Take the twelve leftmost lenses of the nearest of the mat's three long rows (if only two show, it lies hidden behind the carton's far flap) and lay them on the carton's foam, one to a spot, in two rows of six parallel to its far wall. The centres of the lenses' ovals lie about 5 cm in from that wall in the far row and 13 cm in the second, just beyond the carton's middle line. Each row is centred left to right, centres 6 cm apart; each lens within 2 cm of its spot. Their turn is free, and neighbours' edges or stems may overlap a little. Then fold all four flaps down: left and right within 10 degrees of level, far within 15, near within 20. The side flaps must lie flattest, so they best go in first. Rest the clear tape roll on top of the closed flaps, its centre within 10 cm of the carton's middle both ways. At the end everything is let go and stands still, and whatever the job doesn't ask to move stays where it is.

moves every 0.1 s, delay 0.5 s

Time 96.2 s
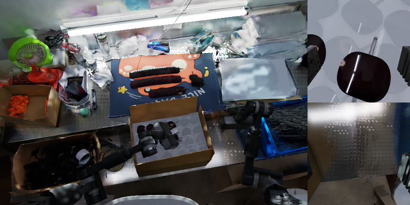C561 R601787361500600500600500503080e611767294 L527783355557578526542499409072e415759298

L481443547504501494500e469439537
L482445542504500495500e473445527
L485455533503499496500e480457518
L490471521502499497500e487473510
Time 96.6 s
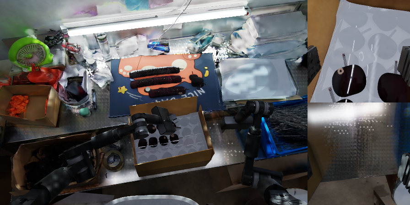C561 R601787361500600500600500503080e611767294 L525766371567571523532500405072e402741318

L495489509e494489504
L498498502
hold
hold
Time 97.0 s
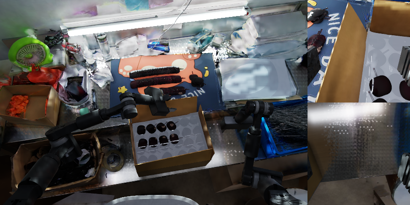C561 R601787361500600500600500503080e611767294 L518745386573564525531501405072e391722329

hold
hold
L499502505e501500500
L495508517500498501500e504501500
